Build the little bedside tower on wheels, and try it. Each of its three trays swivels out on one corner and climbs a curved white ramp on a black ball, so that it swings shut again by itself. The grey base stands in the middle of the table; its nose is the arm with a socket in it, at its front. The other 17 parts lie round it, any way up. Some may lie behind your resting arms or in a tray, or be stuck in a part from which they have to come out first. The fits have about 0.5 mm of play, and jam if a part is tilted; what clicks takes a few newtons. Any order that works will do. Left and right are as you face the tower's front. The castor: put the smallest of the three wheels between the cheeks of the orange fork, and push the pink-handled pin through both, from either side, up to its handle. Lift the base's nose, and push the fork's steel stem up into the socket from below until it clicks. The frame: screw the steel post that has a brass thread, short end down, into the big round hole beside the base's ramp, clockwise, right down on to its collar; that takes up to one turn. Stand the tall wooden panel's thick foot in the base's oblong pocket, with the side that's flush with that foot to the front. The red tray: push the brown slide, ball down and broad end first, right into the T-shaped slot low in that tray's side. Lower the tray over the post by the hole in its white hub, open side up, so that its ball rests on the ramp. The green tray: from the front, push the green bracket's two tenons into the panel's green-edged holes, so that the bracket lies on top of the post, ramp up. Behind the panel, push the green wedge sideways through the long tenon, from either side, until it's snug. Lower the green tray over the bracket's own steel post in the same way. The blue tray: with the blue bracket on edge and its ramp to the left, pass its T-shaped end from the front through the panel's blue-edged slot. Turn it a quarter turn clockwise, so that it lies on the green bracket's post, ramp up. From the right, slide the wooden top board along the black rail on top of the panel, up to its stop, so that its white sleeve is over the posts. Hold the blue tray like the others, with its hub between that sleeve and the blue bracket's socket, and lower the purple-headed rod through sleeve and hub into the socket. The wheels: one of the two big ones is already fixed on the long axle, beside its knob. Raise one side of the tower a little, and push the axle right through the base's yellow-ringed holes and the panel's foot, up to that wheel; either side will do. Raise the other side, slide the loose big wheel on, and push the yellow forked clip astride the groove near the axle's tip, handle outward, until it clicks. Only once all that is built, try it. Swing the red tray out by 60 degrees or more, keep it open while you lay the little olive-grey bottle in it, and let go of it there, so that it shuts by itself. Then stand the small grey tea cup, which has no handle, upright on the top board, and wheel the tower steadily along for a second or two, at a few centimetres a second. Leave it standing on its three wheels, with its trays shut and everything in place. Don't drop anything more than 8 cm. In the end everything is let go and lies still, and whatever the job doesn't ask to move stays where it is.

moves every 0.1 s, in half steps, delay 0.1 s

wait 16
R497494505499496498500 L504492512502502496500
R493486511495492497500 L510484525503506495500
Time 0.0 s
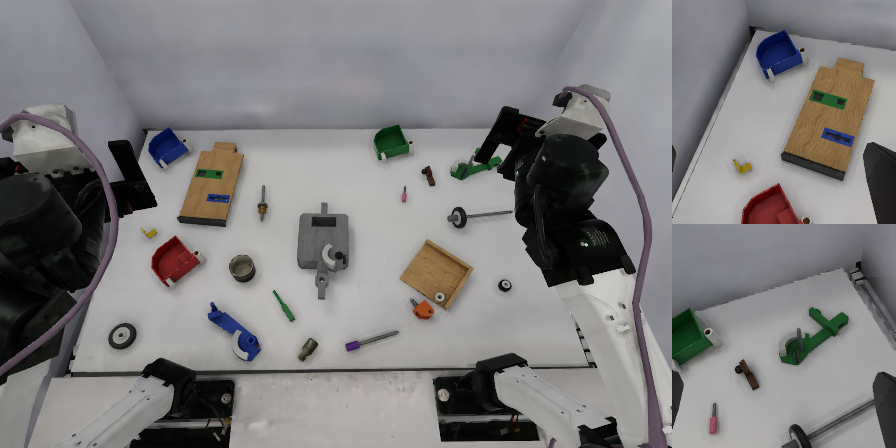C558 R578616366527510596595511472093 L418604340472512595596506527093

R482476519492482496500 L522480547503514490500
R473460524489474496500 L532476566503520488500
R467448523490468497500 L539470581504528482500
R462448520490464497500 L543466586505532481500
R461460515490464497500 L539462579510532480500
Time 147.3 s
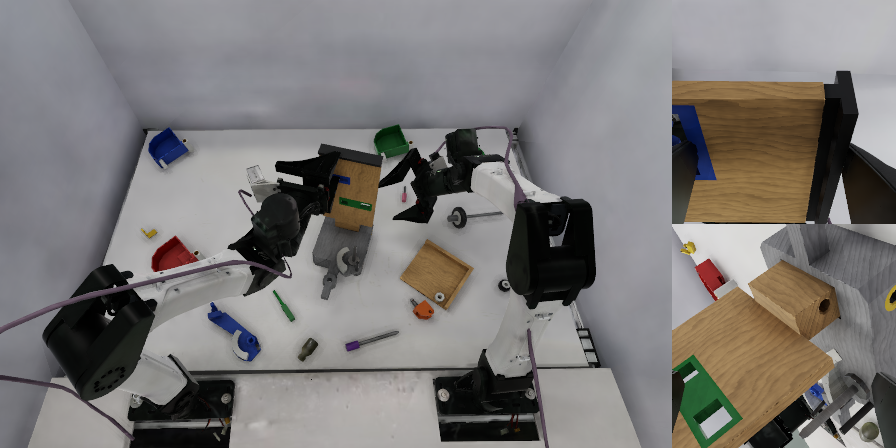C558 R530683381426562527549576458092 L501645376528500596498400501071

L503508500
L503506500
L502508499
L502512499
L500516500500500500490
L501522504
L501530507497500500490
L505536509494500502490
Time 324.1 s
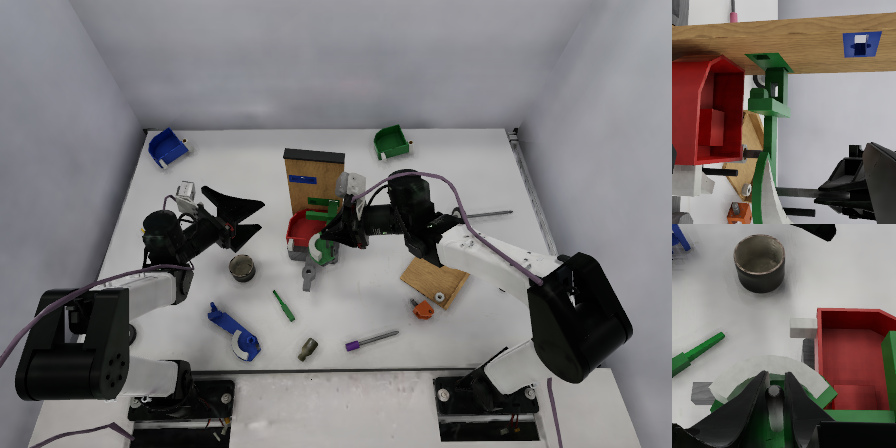C558 R493669351404525510510501599008 L460674367565514574521402500092

hold
hold
hold
hold
R500498503
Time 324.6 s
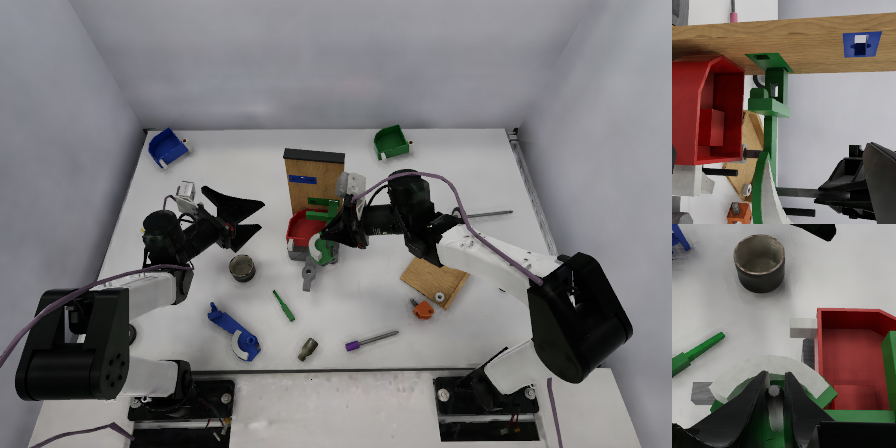C558 R493669351404525510510501599008 L460674367565514574521402500092

R499498506
R499498508
R499498508
R498498507
R499500506
R501500504
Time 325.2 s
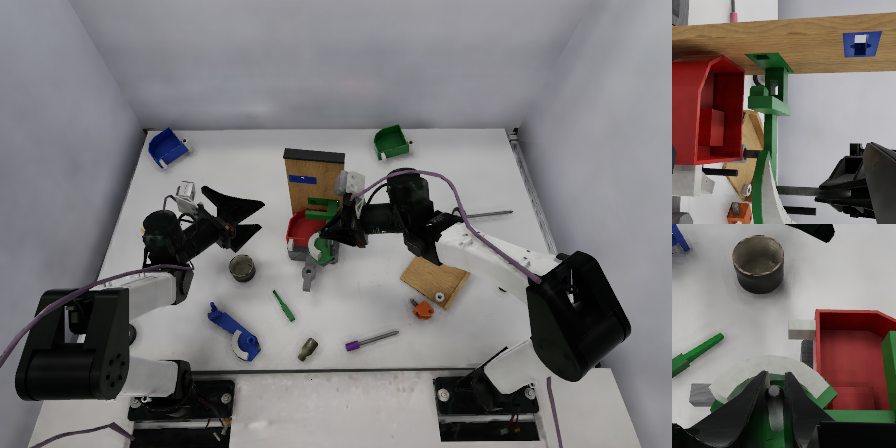C558 R493669351404525510510501599008 L460674367565514574521402500092

R501500504
hold
hold
hold
hold
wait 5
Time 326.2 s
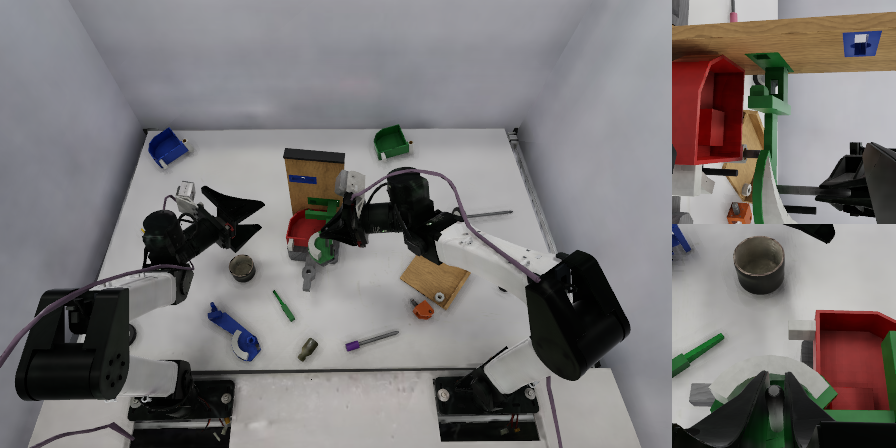C558 R493669352404525509509501600008 L460674367565514574521402500092

R499500508
R500502516503504500494
R500500523500504500494
R501498530498506501494
R506498536497504500494
R510498538497502500494
R511500530
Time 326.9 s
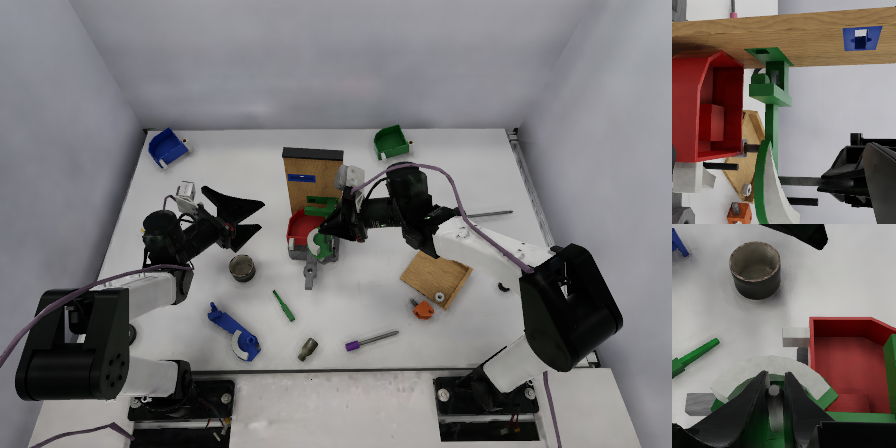C558 R493668355403524508509502600008 L460674367565514574521402500092

R511500517
R512502509499496498494
R511502507
R509504511502498499494
R507506512503500498494
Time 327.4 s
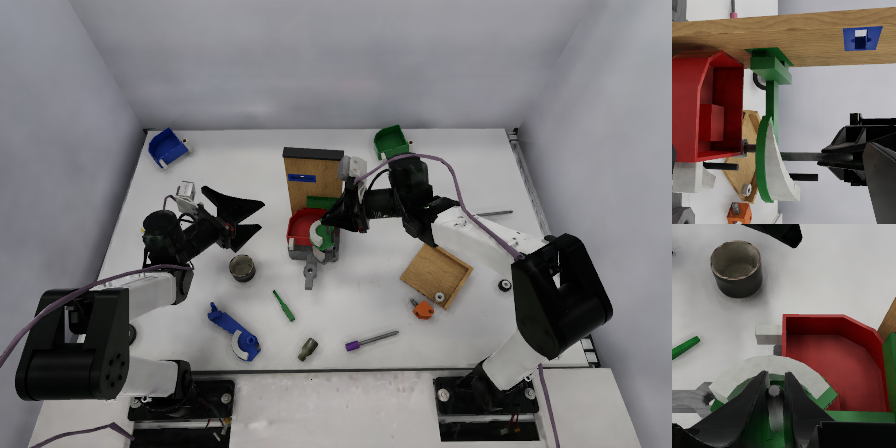C558 R494668359403524507508502600008 L460674367565514574521402500092

R506504511
R503504510503504498494
R501504507503506498494
R500502503500506497494
R501502504499506498494
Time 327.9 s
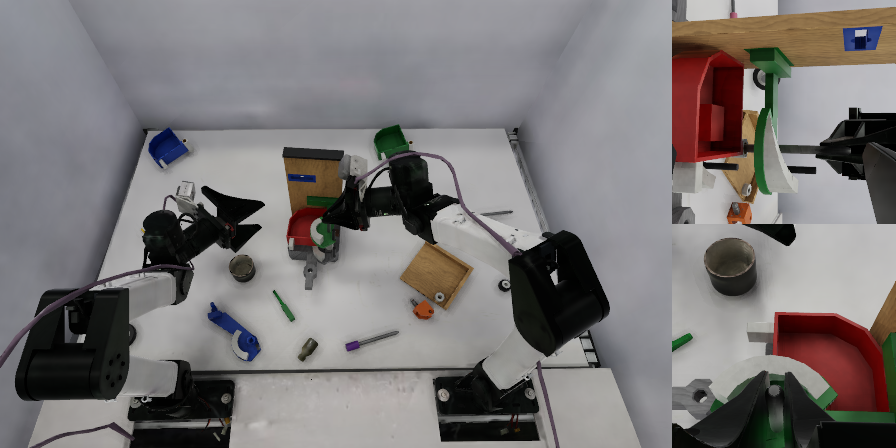C558 R494669361403524507507500600008 L460674367565514574521402500092

R501500504499506498494
R502500503499506498494
R501502504499506498494
R501500504499506498494
R501502504499506498494
R501500504499506498494
R501502504499506498494
R501502504499506498494
R501500504499506498494
R501502504499506498494
R501500504499506498494
R501500504499506498494
R501500504499506498494
R498502504502504499494
R497502505
R496500508500504500494
R495498509496506501494
R499496511494502499494
R501496512493498501494
R504498512497496500494
R509502508500494500494
R507506505507498499494
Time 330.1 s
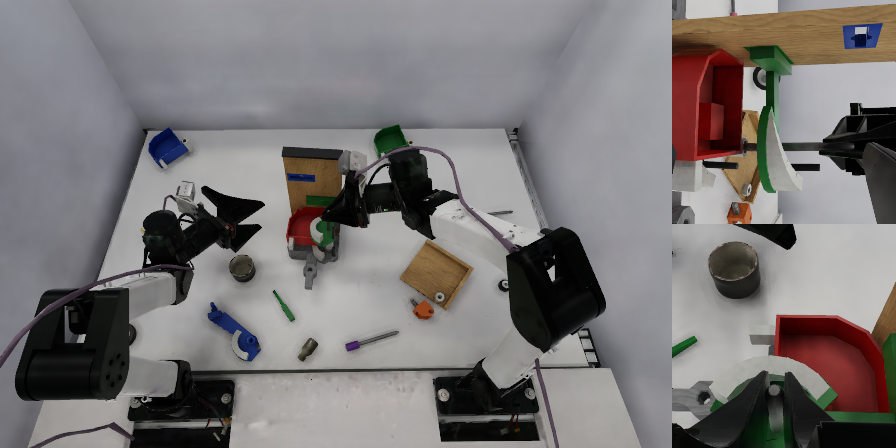C558 R494668362403523504505504600008 L460674367565514574521402500092

R504510505512500499494
R501510504509504498494
R499508506509506498494
R501508507507506499494
R499506506506506498494
R499506506506506498494
R499506506506506498494
R501506507507506499494
R501506507507506499494
R501506507507506499494
R501506507506506498494
R501506507506506498494
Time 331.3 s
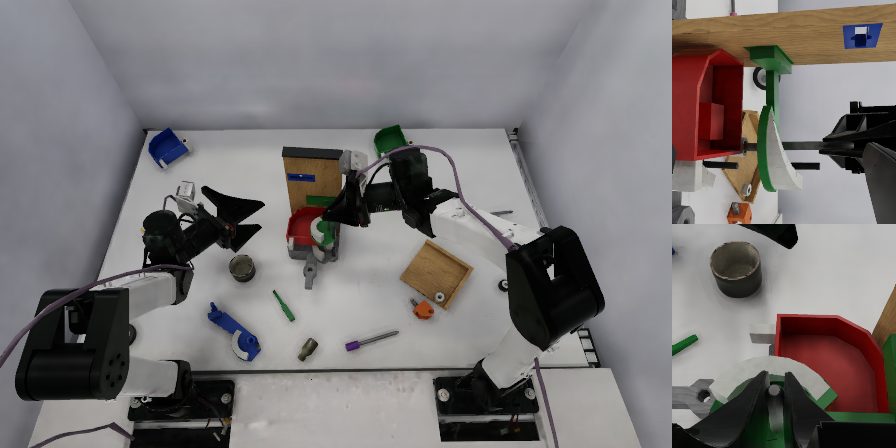C558 R494668362403523503504503600008 L460674367565514574521402500092

R501506507504506499494
R503506508504506499494
R503506508504506499494
R503504508504506499494
R502504506504506499494
